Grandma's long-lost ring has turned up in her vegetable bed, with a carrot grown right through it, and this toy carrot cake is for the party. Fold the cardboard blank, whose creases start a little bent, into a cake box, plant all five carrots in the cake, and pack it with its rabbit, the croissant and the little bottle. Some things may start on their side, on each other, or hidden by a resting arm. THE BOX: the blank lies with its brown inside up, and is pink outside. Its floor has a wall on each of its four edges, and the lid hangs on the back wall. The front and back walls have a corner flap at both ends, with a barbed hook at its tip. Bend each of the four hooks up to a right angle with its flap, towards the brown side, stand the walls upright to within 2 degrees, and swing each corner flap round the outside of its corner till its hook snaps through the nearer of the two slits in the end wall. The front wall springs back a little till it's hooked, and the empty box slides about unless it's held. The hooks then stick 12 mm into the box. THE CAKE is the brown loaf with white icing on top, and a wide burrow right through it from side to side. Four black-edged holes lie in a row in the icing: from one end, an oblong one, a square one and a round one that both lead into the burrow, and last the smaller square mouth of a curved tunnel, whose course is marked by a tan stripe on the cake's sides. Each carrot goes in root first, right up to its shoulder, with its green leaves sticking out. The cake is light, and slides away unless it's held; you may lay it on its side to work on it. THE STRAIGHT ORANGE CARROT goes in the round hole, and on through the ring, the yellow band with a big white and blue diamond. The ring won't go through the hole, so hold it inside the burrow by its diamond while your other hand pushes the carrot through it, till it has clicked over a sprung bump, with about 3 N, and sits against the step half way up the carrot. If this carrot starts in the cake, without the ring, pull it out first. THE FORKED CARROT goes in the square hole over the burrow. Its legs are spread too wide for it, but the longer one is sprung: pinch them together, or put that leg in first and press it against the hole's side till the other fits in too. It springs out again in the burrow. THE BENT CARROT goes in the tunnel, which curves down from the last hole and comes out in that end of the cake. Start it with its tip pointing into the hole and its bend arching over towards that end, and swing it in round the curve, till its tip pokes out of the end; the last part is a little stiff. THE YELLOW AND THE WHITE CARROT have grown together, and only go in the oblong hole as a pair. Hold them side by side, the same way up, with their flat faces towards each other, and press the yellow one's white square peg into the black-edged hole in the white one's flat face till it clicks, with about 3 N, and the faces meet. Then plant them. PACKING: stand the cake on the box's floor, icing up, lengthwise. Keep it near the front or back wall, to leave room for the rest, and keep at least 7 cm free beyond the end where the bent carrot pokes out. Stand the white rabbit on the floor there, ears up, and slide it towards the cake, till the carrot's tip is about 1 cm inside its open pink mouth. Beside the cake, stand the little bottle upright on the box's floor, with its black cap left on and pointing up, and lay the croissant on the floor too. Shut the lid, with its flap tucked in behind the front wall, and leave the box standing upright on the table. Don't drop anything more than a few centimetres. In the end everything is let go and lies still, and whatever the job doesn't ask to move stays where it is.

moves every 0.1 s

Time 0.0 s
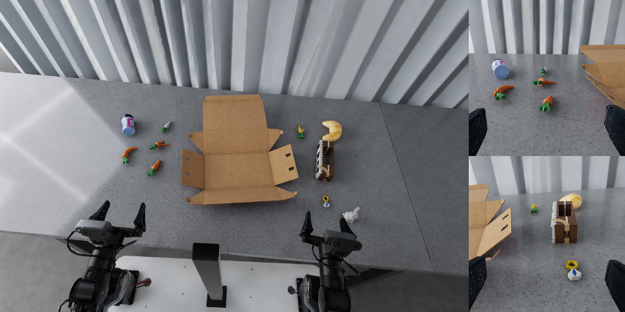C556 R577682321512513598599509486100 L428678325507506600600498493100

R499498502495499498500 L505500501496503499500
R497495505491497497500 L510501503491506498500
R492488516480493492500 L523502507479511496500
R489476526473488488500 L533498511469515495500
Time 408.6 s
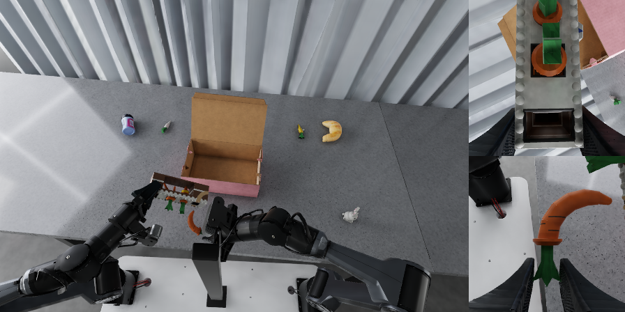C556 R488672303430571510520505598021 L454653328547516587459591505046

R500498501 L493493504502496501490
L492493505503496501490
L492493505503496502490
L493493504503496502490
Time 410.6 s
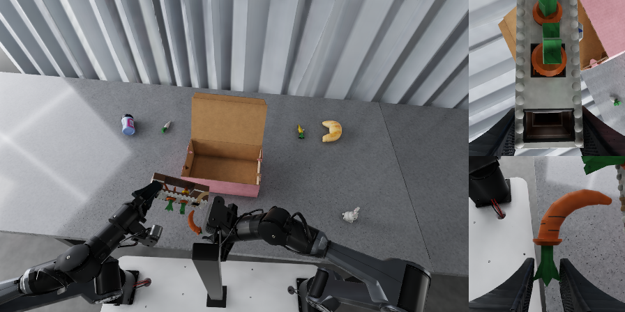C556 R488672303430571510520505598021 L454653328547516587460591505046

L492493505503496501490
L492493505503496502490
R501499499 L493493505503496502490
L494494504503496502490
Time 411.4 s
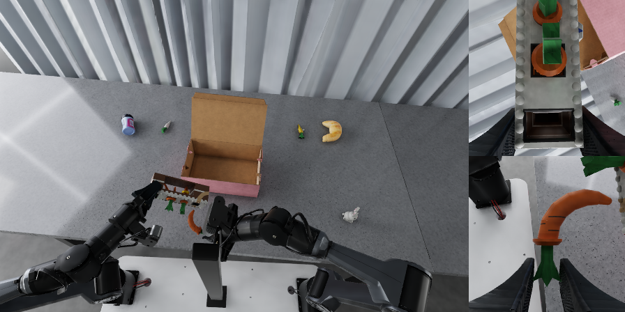C556 R488672303430570511520505598021 L454653328547516587459591505046

L493493505503496502490
L493494504503496501490
L494493504502496501490
L493494504502496501490
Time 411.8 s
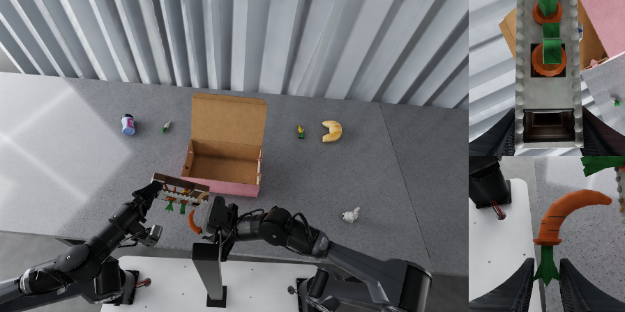C556 R488672303430570511520505598021 L454653328547516587460591505046

L492494505503496502490
L492493505503496502490
L493493505503496502490
L493494504502496501490
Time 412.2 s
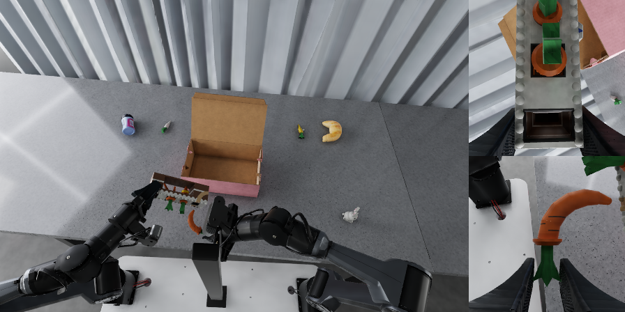C556 R488672303430570511520505598021 L454653328547516587459591505046

L494494504502496501490
L493493504502496501490
L493493505502496501490
L492493505503496501490
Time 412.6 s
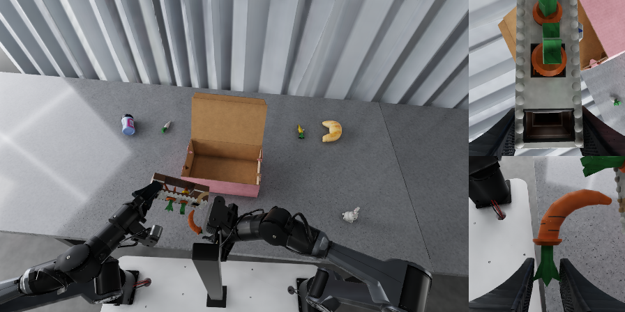C556 R488672303430570511520505598021 L454653328547516587459591505046

L493493505503496501490
L494493504503496501490
L494493504503496501490
L493493504503496501490
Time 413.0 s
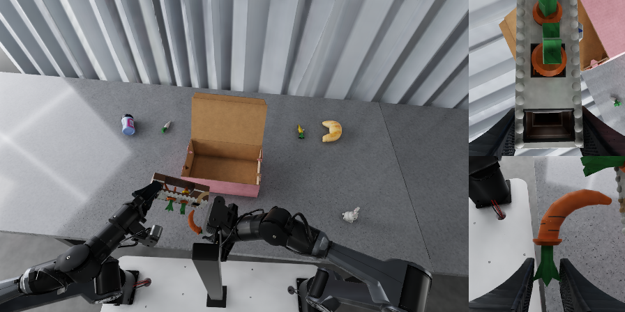C556 R488672303430570511520505598021 L454653328547516587460592505046

L492494505503496502490
L492494505503496502490
L492494505503496502490
L493494505502496502490
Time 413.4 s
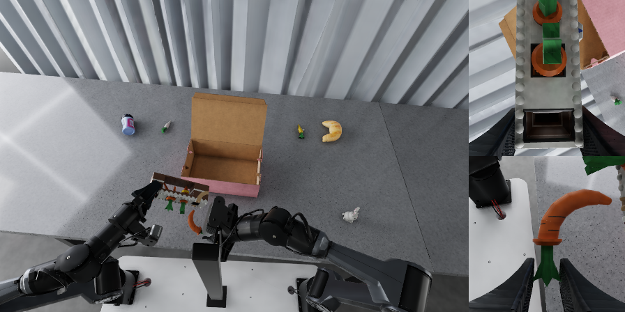C556 R488672303430570511520505598021 L454653328547516587459591505046

L493494504502496502490
L494494504503497501490
L494493504503496501490
L494493504503496501490
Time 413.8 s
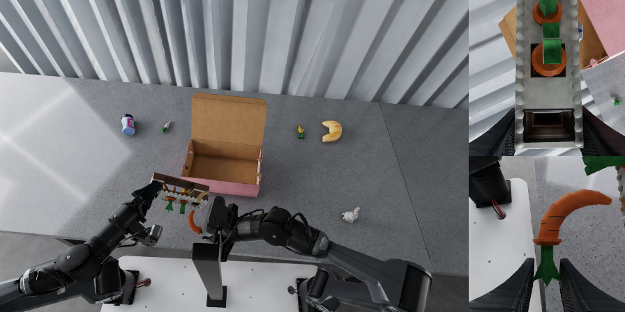C556 R488672303430570511520505598021 L454653328547516587460591505046

L493494505502496501490
L492494505503496502490
L492494505503496502490
L494494504503496502490
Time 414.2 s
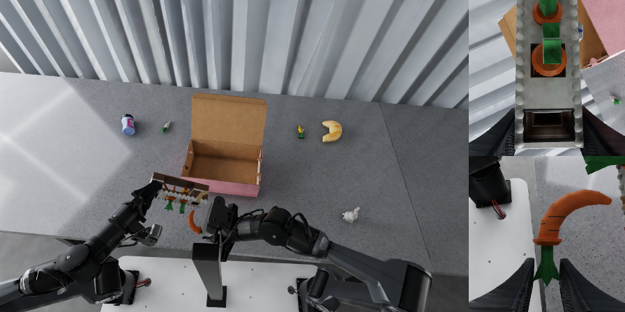C556 R488672303430570511520505598021 L454653328547516587460591505046

L494494504503496502490
L493494504502496501490
L492493505503496502490
L492493506503496502490
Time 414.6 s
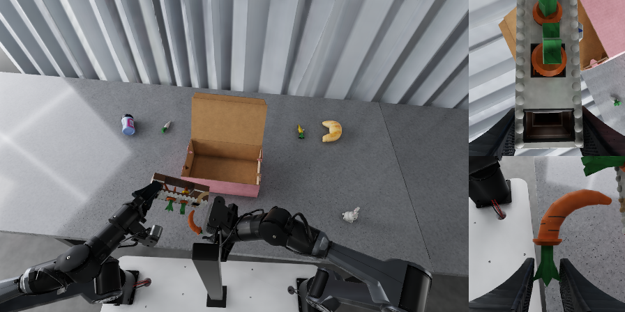C556 R488672303430570511520505598021 L454653328547516587459591505046

L493493505503496502490
L494493504503497501490
L494494504502496501490
L493494504502496501490
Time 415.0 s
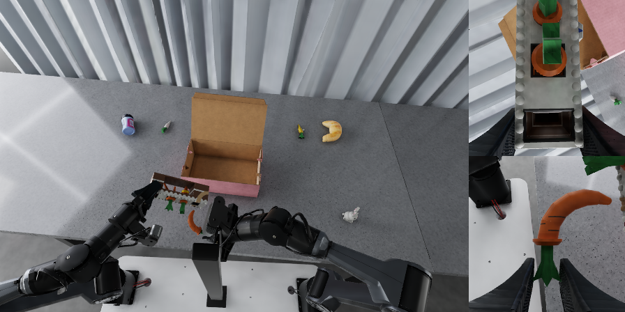C556 R488672303430570511520505598021 L454653328547516587459591505046

L493494504502496501490
L493493505503496502490
L492493505503496501490
R500499503499502498490 L492493505503496501490
R501497506498505496490 L493493504503496502490
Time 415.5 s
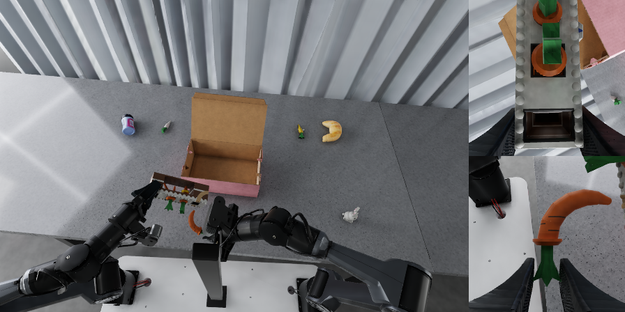C556 R488672303431571511521506598021 L454653328547516587460591505046

R501496511497505496490 L494494504502497502490
R501497514498505497490 L493494504502496501490
R501501516499503498490 L493493504503496501490
R502501517 L494493504503496501490
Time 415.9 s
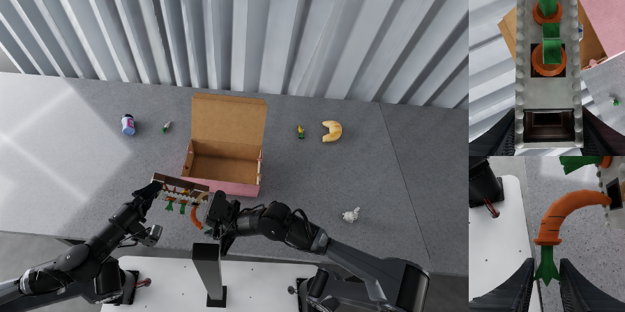C556 R490671307434574513526507596021 L454653328547516587460591505046

R501501517 L493493505503496501490
R501500516 L492493505503496502490
R500500513 L493493505503496502490
R500500511 L493494504503496502490
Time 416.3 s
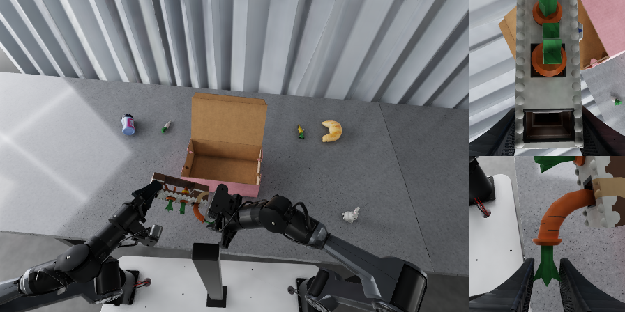C556 R491671311434574513527506596021 L454653328547516587459591505046

R499500507 L493494504502496501490
R498500504 L492493505502496501490
R497499502498502500490 L492493505503496501490
R496499502496505501490 L493493505503496502490
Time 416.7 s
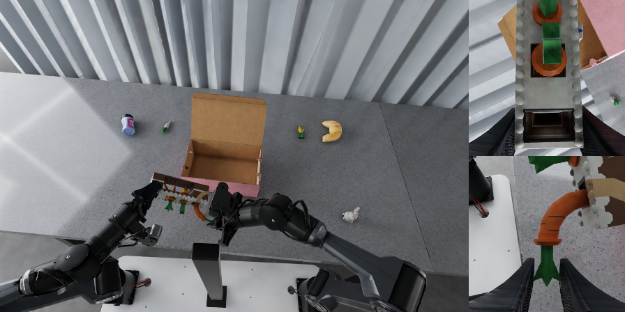C556 R491671312434574513527507596021 L454653328547516587459591505046

R494498500493512501490 L493493504503496501490
R492498499490517502490 L493493504503496501490
R490497501489522502490 L493493505503496501490
R489496502489523503490 L492493505503495502490
